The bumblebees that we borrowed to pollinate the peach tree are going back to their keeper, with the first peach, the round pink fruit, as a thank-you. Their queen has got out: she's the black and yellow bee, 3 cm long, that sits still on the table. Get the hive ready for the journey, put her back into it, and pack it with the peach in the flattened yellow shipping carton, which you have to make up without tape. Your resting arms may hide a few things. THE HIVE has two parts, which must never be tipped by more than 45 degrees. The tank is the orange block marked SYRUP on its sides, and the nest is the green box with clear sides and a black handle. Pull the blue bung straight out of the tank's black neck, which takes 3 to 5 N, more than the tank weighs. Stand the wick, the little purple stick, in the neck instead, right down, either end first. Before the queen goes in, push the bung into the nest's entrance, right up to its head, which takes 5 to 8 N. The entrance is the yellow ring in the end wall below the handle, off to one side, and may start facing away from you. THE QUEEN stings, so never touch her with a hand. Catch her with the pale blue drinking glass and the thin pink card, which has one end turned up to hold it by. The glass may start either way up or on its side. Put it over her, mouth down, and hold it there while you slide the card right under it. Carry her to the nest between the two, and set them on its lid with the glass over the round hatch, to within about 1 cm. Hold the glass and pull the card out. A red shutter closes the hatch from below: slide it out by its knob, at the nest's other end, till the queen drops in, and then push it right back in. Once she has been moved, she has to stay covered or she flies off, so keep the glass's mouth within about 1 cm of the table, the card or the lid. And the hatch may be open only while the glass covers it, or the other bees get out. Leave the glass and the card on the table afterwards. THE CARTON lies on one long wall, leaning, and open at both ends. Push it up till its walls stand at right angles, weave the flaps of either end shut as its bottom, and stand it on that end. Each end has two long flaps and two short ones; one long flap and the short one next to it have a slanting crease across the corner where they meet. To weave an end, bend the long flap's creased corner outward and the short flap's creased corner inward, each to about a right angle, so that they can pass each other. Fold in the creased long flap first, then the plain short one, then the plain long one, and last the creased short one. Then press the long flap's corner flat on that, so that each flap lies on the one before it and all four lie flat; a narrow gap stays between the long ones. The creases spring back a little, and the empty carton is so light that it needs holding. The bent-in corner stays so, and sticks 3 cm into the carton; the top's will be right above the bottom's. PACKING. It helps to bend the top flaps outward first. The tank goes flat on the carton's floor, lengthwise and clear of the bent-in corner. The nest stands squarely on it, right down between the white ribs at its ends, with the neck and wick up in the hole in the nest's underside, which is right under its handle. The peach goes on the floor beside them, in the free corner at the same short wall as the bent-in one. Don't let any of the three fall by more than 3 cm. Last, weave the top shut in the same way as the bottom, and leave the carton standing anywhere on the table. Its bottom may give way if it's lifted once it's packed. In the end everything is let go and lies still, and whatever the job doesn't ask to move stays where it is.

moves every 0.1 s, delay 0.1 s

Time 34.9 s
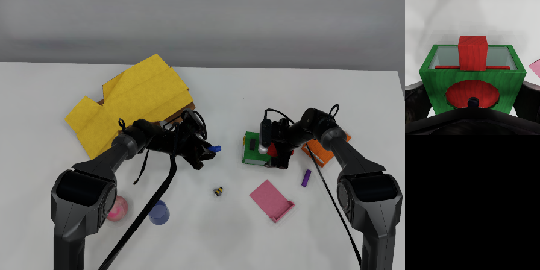C565 R554756358464593504495503400083 L513739351575566510463530588024

R500500488497486501490 L508512504505505501490
R499502489497491501490 L517523508510510501490
R499502491497495501490 L517524508510510501490
R498503492497497501490 L518529507511511501490
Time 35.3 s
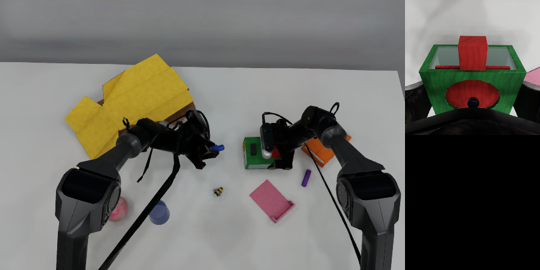C565 R554757357464593500506503400083 L516742352576565509468524592024

R498504493497498502490 L517529508511510502490
R498505493497498502490 L516528510511510502490
R498503494497499502490 L510521507508506501490
R497500495498500502490 L508518506506505501490
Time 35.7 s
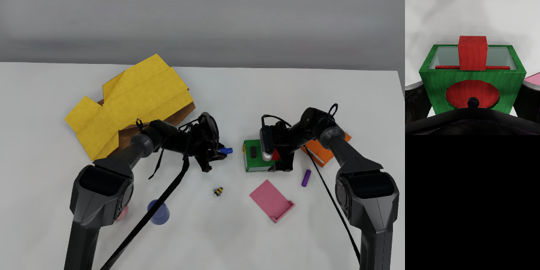C565 R555759356465594498508501400083 L522750354576564507480513597024

R497497496 L506516506506505501490
R497497496 L507516506506505501490
R497497496 L506515504505504502490
R497496496 L505515502504504502490
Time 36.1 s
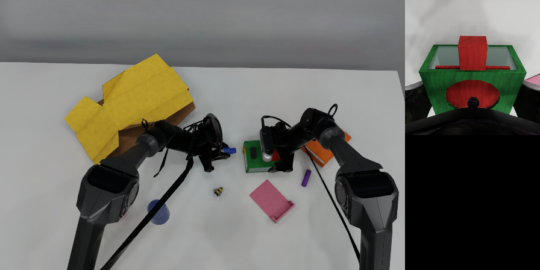C565 R555760356465594498508501400083 L524753356577564507485507599024

R497497496 L504514502504503502490
R498497497 L503514503504503502490
R498497497 L503514503504504502490
R499498497 L502513503503503502490
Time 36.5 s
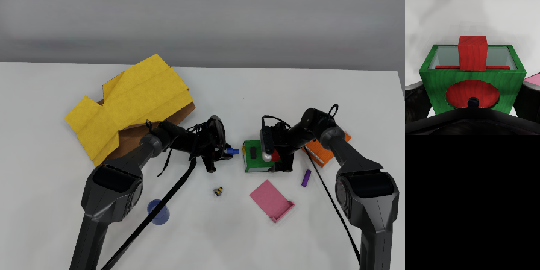C565 R554760356463593498507501400083 L527756357577563506489503599024

R499498497 L500511501502502502490
R499498498 L499508499
R499498499 L498507499
L498507499
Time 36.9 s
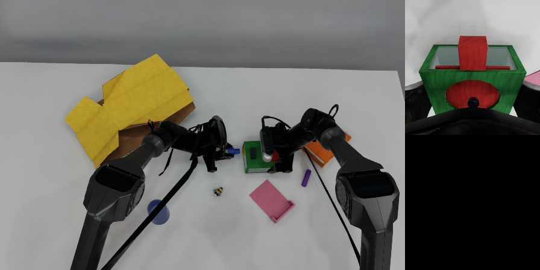C565 R554759355463593497508500400083 L527757358577563506491501600024

L498507499
L498506499
L499504500
L499502501
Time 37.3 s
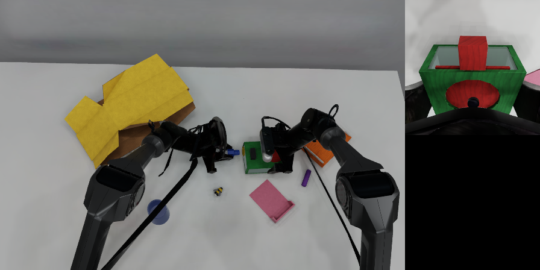C565 R554759355463593497508499400083 L527758357577564506491501600024

hold
hold
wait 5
L503498501
L506495502
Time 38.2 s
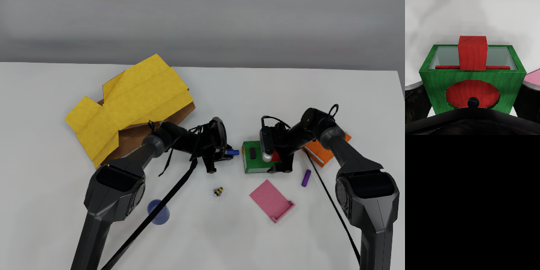C565 R554759355463593497508500400083 L527759357576564506491501600024

L505496501
L503498500
hold
hold
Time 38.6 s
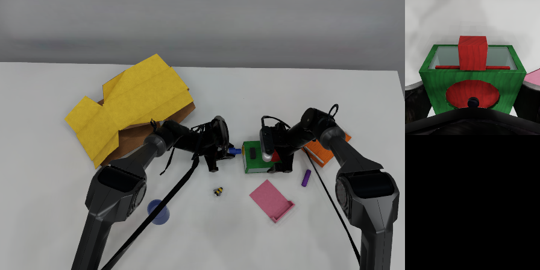C565 R554759355463593497508500400083 L528757358576564506492500600024

hold
L501500499
L502500499
L503500499
L504500499
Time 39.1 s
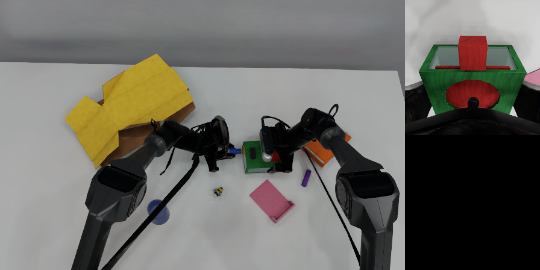C565 R554759355463593497508500400083 L529757358576564506491501600024

L504500500
L504500500
L503500500
L503500500
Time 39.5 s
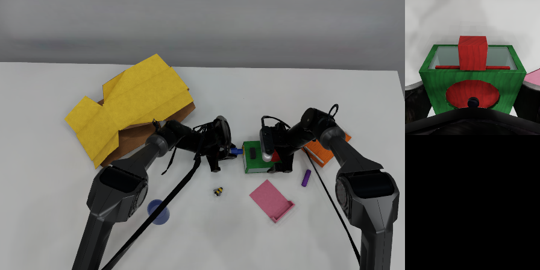C565 R554759355463593497508500400083 L530757358576564506492501600024

L505501500
L506501500
L505501500
L503500499
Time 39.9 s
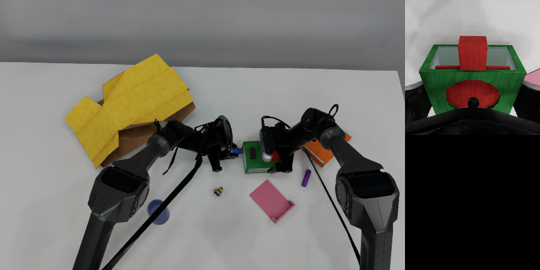C565 R554759355463593497508500400083 L531758358576564506491501600024

L502500499
L502500499
L502500499
L501500498
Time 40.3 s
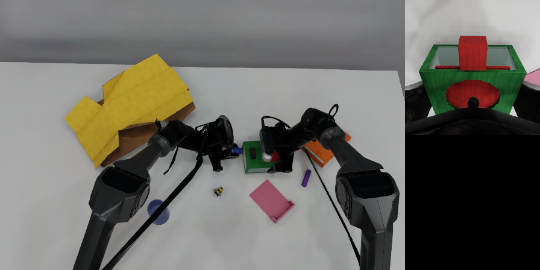C565 R554759355463593497508500400083 L531758358576564506491501600024

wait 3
R499500500 L504500499
R498500500 L507500499
R498500500 L510500500
R497500500 L511500500
R497500500 L510500499
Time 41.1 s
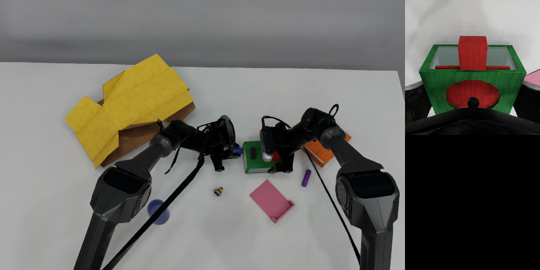C565 R554759355463593497508500400083 L533758359576565507491500600024

R494500500 L510500499
R492499499 L512499499
R492499499 L512499498
R491499498 L510499497
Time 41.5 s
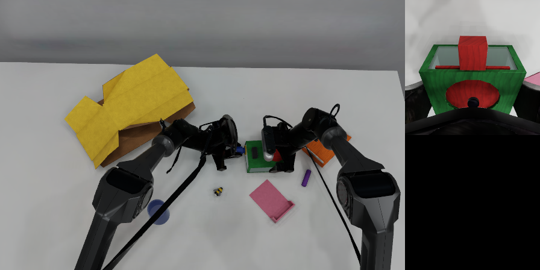C565 R556759356464593497506500400083 L534758359576565507491500600024

R490499498 L509499497
R489499498 L509498497
R490499498 L509498497
R490499497 L509498496
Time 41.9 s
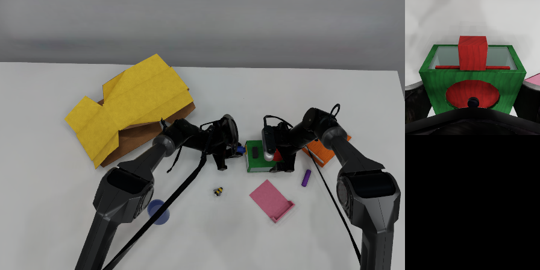C565 R556759356465593498506500400083 L534758359576565507491500600024

R491499497 L508498496
R495499498 L506499497
R495499498 L505498497
R495499498 L505498497
R495499498 L505499498
R495500498 L505499497
R495500498 L505499498
R495499498 L505499497
R495499498 L505499497
R495499498 L505499497
R495500498 L505498497
R498500498 L499499497
R501500498 L493499496
R501499499 L494499496
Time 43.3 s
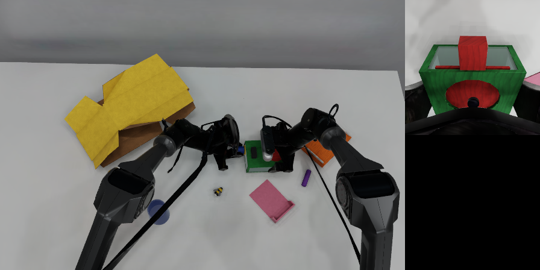C565 R555759356464593498507500400083 L535758359576565507491500600023

R501499499 L494499497
R502499500 L495498499500500499520
R502499501 L495498499500500499520
R502499501 L495498500500501500516
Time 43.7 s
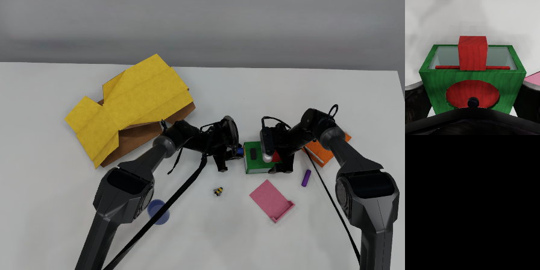C565 R553759355463593497509500400083 L535759358576565506491501600040

R506500502 L495497501
R506500502 L495497502
R506500502 L495497502
R506500502 L496497502
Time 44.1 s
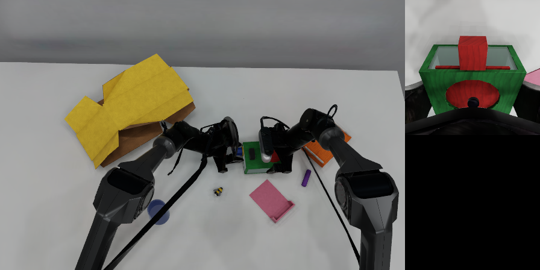C565 R553759355463593497508500400083 L534759358576565506491501600042

R506500502 L496498502
R505501501 L497499502
R504501501 L483493500
R504501500 L470488500
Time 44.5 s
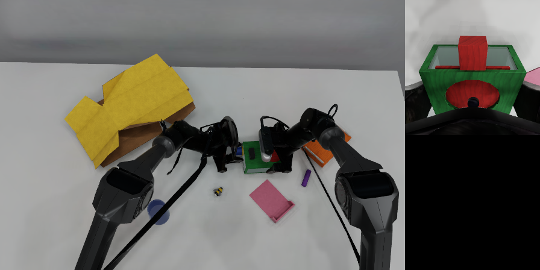C565 R553759355463593497508500400083 L534758357576564505493501600042

R504501501 L471489500
R504501501 L467490500501497502500
R503501501 L465490497501496503500
R503501501 L473494496502496511500
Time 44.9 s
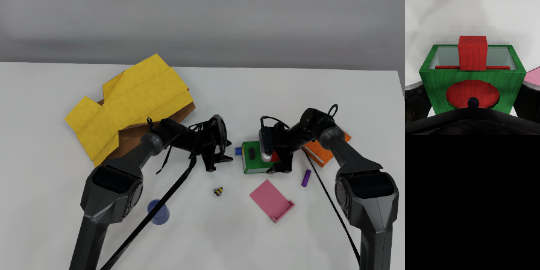C565 R553759355462593497508500400083 L524752355575566504493501600042

R502501501 L482498502503495517500
L487502504505492522500
L490505502506492524500
L491505500509491524500
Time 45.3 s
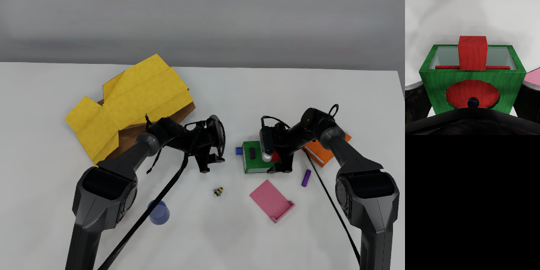C565 R554759355463593497508500400083 L520750354561579510490495599042

L490504501511490523500
L489503502514490520500
L488501503517490517500
R494496500500507500490 L487499502521491512505
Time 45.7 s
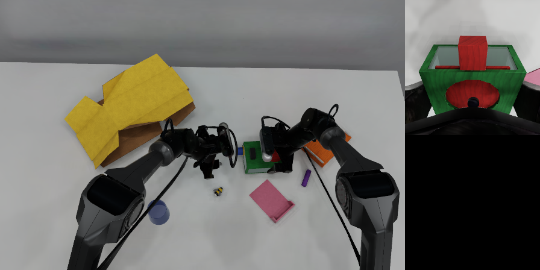C565 R554759355463593497508500400083 L517751352541589521487483598042

R488491499500515500490 L488497501524492508505
R483488498499520500490 L488494500524495498500
R479487497499522500490 L489491498523498489500
R477489497499523501490 L490490499518500483500
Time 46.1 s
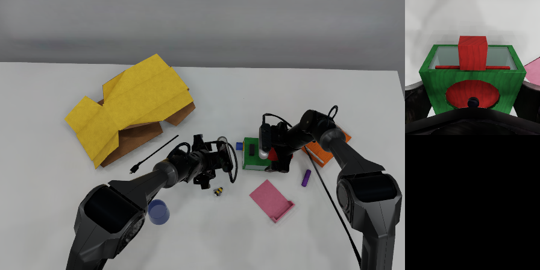C565 R552756355465593503493500400083 L511751349530585542484461591046

R483493497500516501490 L495490501511500483500
R484495498500516501490 L496489500507502480500
R483498498500518501490 L497490498502503478500
R481500498500523501490 L497491496497504475500
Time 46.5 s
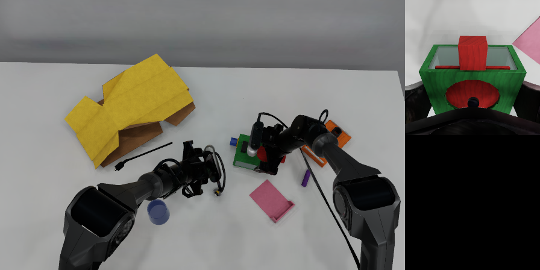C565 R547754354466594508474499404083 L508749348543574551478454586046

R480503499500524501490 L498492495492505475505
R479506498500524500490 L499493493488507475505
R480508498500523500490 L500496490485508478500
R481509499501523500490 L500499488482509480500
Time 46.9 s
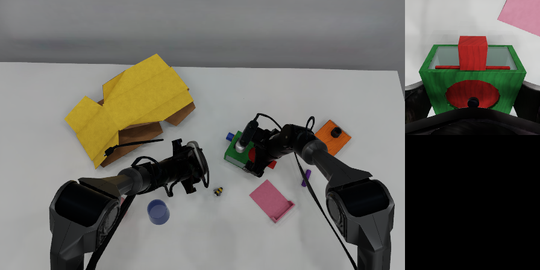C565 R541756354470594516449498414083 L506746347561565545471466589051

R486507500501517500490 L500499489480511484500
R491505501501512500490 L500499489478513487500
R496503501501506499490 L491497480483509490506
R499502500 L481495471488505493506
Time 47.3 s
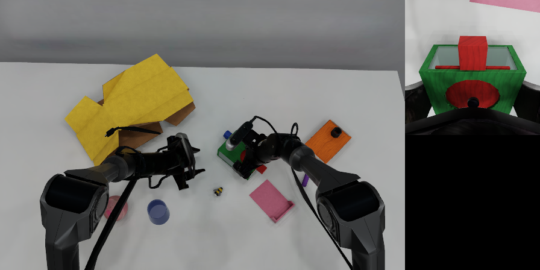C565 R537757354474594522433499426083 L504745345575562525476490597053

R499502499 L478494470494502494500
R499504499 L480491474497500494506
R499505499 L483491479499499495506
R499505500 L486491483500498495500
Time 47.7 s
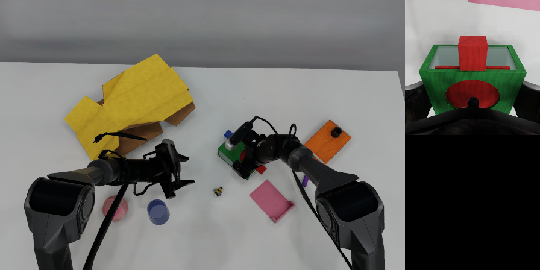C565 R537757353475594522432499426083 L497744338576561522476494597060

R499506500 L489491486500498495500
R499506499 L492492488500499494500
R499507499 L495492490500499494500
R499507498 L496493491499499495500
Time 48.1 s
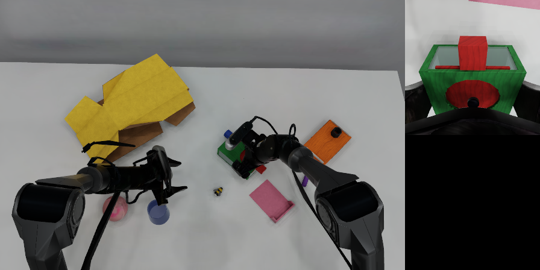C565 R537757354475594523432500426083 L492742334576561525474494596062

R499508498 L496493492499499495500
R499508498 L496493492499499495500
R499508498 L497493492499500495500
R499507498 L499494494499500495500
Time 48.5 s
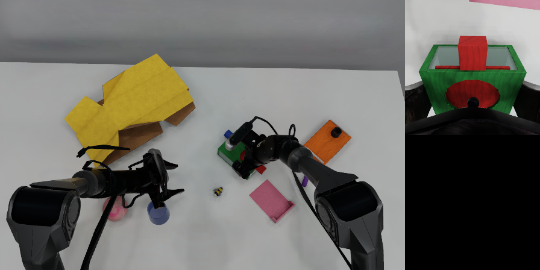C565 R537758354475594523432500426083 L490741332576560526473493596062

R498506498 L501495495499500495500
R498505498 L502496496499500495500
R498505498 L503496497499500495500
R499505498 L503495497499500495500
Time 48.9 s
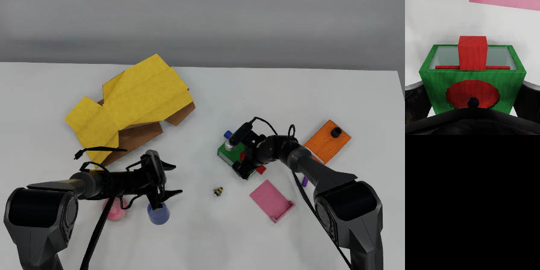C565 R537759354475594523433500426083 L489741331576560526472493596062

R500503499 L503496497499500495500
L502497497499500496500
L501499498
L501500499
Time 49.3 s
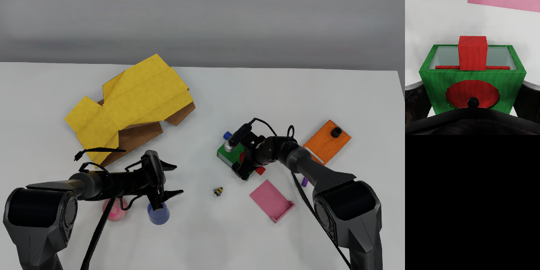C565 R537760354475594523433500426083 L490740331578557526472495596062

hold
hold
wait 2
R500500500500500500517 L487498493
R500500500500500500517 L474495485
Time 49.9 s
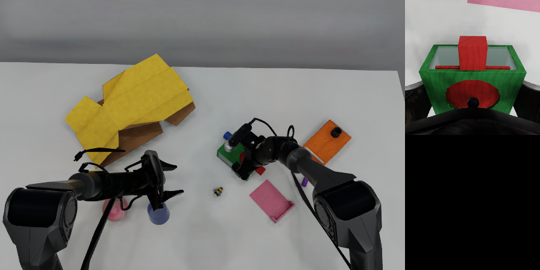C565 R537760354475594523433500426084 L490740331578556526471495596062

R500500500500500500514 L469492482500499499500
L469495477502499499507
L471501473503498498507
L474505473503498499500
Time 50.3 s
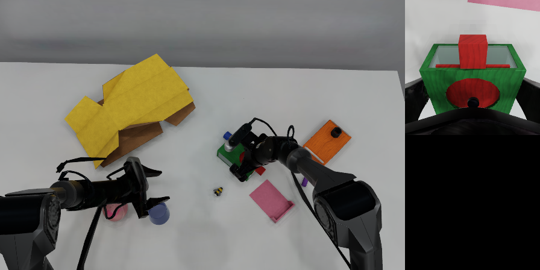C565 R536760354475594523433500426099 L480739325578555528467498594066

R503489496 L474507473503498499506
R507478493 L473508474503497498506
R508472491 L474509475503497498500
R514466490500503500500 L482509479502498498500
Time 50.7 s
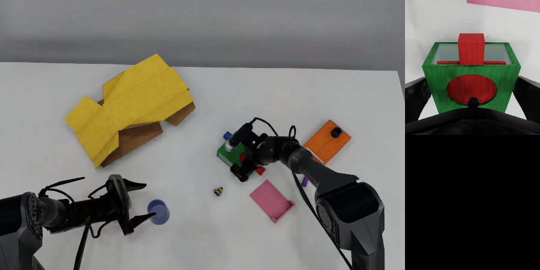C565 R537756353474594524433501426099 L471741316578553533463497593074

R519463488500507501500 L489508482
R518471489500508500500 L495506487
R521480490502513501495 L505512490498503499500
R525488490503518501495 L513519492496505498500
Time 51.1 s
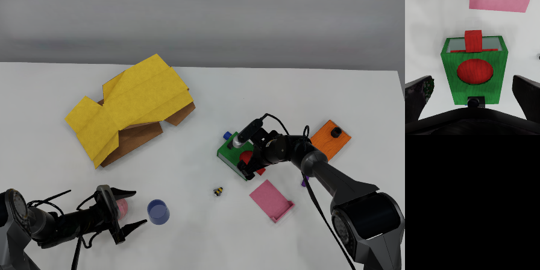C565 R542745350475593528427501432097 L466744312578551537460496591074

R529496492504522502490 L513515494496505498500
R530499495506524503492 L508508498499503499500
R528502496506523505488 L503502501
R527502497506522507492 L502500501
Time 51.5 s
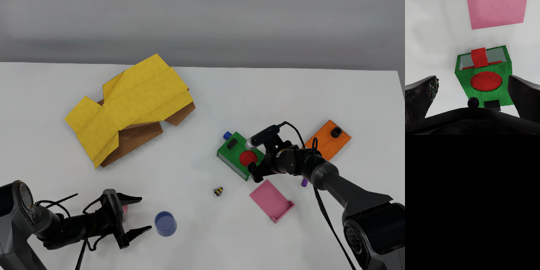C565 R550745347481591537412501452083 L469748310580551532462501593074

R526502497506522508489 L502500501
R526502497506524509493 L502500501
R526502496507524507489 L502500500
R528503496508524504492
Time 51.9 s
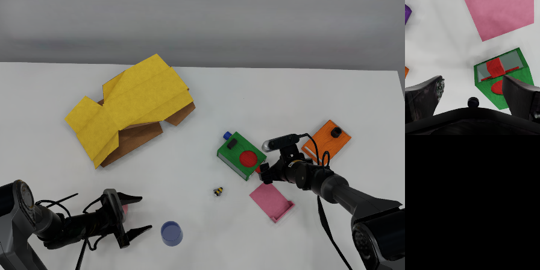C565 R557747345484588545404497472071 L469748310580551532463500593074

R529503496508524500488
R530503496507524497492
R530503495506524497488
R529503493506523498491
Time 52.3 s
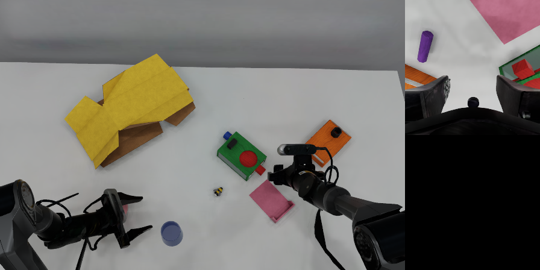C565 R568749343500583555400498502054 L469748310580551532463500593074

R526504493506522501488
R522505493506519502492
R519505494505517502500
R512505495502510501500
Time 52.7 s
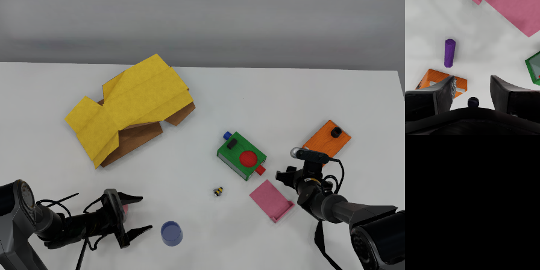C565 R575749341511580559403497522042 L469748310580551532463500593074

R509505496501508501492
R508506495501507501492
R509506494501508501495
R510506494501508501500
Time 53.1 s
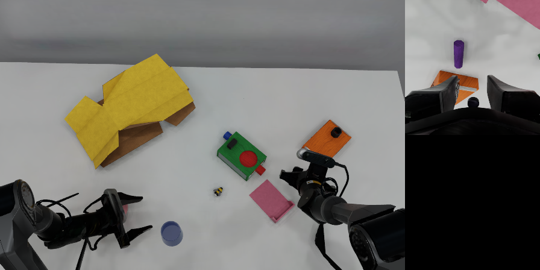C565 R578750341516578560405495531035 L469748310580551532463500593074

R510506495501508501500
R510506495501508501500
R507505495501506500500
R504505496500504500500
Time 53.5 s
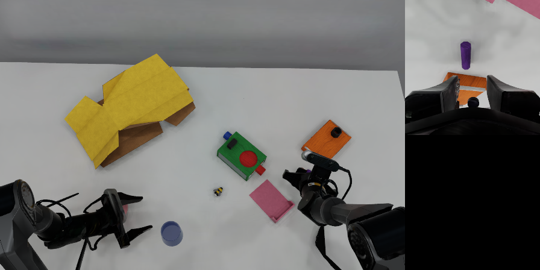C565 R581750340520577560408494538034 L469748310580551532463500593074

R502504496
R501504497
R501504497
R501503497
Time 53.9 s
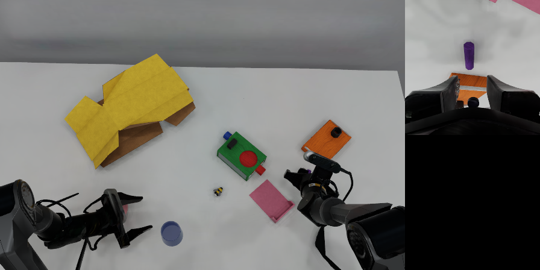C565 R582751340521577560409493541034 L469748310580551532463500593074

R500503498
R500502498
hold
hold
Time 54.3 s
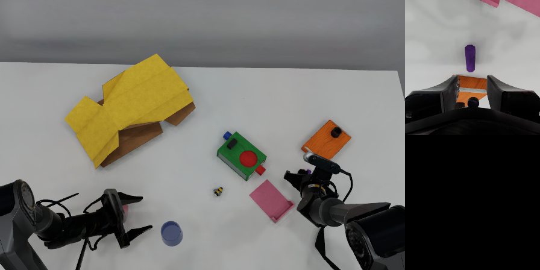C565 R582751339522577559409494541034 L469748310580551532463500593074

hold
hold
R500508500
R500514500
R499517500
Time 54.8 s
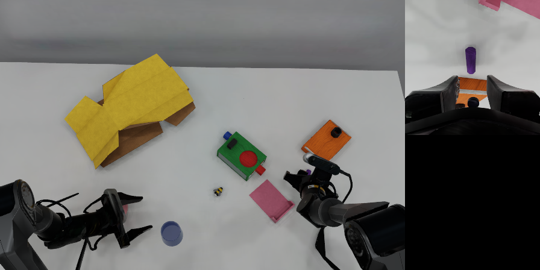C565 R582753339522578559409494541034 L469748310580551532463500593074

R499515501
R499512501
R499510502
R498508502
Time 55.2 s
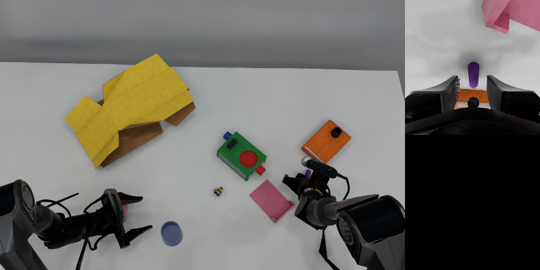C565 R582758338522578559409494542034 L469748310580551532463500593074

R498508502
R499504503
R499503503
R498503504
